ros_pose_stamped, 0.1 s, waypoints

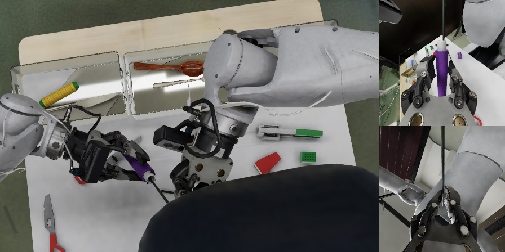R 161 46 396, -81 50 -30, -32 -81 -49, 4. L 260 118 231, -44 -86 -25, -81 50 -31, 29. Camera 187 34 1117, 16 -2 -99, -15 -99 0
right_pose: {position: {x: 0.1606, y: 0.0458, z: 0.3959}, orientation: {x: -0.806, y: 0.002, z: 0.506, w: 0.308}}
right_gripper: {position: 0.0040}
left_pose: {position: {x: 0.2598, y: 0.1180, z: 0.2311}, orientation: {x: 0.298, y: -0.731, z: 0.402, w: 0.464}}
left_gripper: {position: 0.0287}

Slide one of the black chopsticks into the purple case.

right_pose: {position: {x: 0.1766, y: 0.0558, z: 0.3692}, orientation: {x: -0.809, y: 0.003, z: 0.501, w: 0.308}}
right_gripper: {position: 0.0000}
left_pose: {position: {x: 0.2600, y: 0.1182, z: 0.2311}, orientation: {x: 0.297, y: -0.731, z: 0.403, w: 0.464}}
left_gripper: {position: 0.0000}
